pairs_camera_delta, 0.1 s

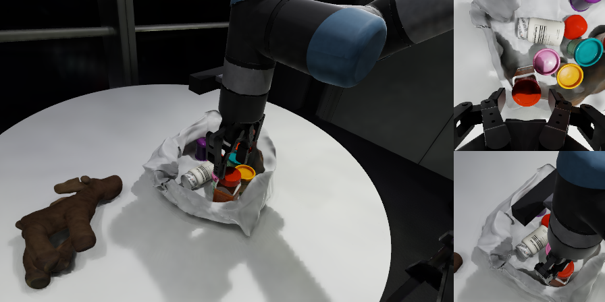R 8 23 498, -13 80 58, 63 -38 67, 57. Camera 438, 13 -81 -58

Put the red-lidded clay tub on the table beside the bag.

position x=-2 y=+9 z=+5 rotation rx=-0.1 ry=+0.0 rz=-0.2 grip=+1
